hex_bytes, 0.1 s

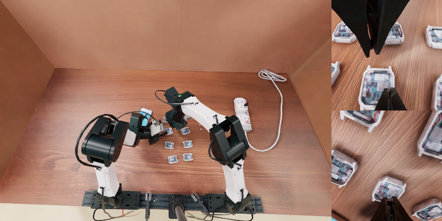R 52 804 343, -15 99 -5, 56 5 -83, 6. L 10 836 315, 87 46 20, 22 0 -97, 0. Camera 859, 2 88 47, 100 -2 0

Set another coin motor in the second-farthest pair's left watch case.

7EC7EE82F8077FB808F81800800800800800800FFF
